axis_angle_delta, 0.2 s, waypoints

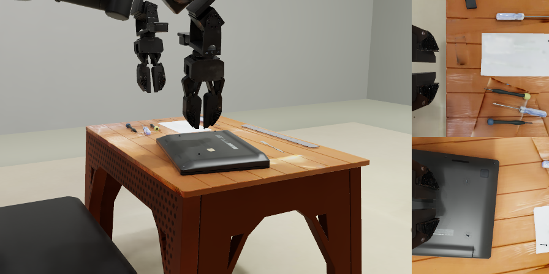R 345 -101 68, 5 19 -98, 99 -13 2, 14. L 400 345 102, 0 -15 -99, -100 -1 0, 14. Camera -176 -1091 284, 46 86 -22, 88 -48 -1

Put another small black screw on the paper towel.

right position: -2.9 -5.3 0.0; rotation: -0.82 0.12 0.56 6.4; gripper: 1.4
left position: 0.1 0.0 0.1; rotation: 0.72 0.11 -0.68 0.1; gripper: 1.4
